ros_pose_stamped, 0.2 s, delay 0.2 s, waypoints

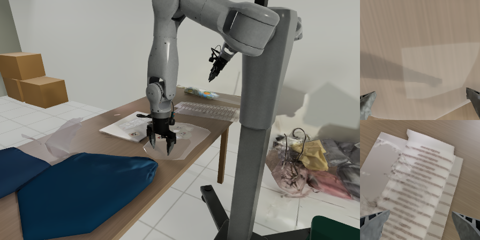R 408 -392 185, 43 26 -87, 52 -86 0, 55. L 306 249 22, 2 5 -100, -99 11 -2, 82. Camera -215 884 510, 51 -77 -39, -83 -55 1
right_pose: {position: {x: 0.4084, y: -0.3916, z: 0.1850}, orientation: {x: -0.931, y: -0.259, z: -0.248, w: 0.068}}
right_gripper: {position: 0.0546}
left_pose: {position: {x: 0.3058, y: 0.2492, z: 0.0217}, orientation: {x: -0.668, y: 0.744, z: 0.010, w: 0.024}}
left_gripper: {position: 0.0820}

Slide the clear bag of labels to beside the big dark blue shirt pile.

right_pose: {position: {x: 0.4084, y: -0.3917, z: 0.1851}, orientation: {x: -0.931, y: -0.259, z: -0.248, w: 0.068}}
right_gripper: {position: 0.0544}
left_pose: {position: {x: 0.2980, y: 0.2650, z: 0.0190}, orientation: {x: -0.671, y: 0.741, z: 0.017, w: 0.021}}
left_gripper: {position: 0.0823}
